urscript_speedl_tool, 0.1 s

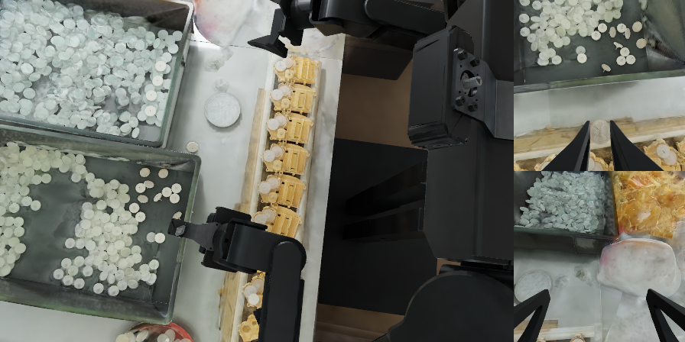R 3 744 451, -80 55 22, 18 -14 97, 99. L -90 779 27, -46 87 14, 24 -3 97, 19. Base. Camera 931, 0 98 19, 100 0 0

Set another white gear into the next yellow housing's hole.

speedl(in_tool([0.000, 0.000, 0.000, 0.00, 0.00, 0.00]), a=5) # right
rq_move(2) # right
speedl(in_tool([-0.270, -0.006, -0.023, -0.14, -0.11, 0.13]), a=5) # left
rq_move(217) # left
set_base([0.000, 0.000, 0.00])
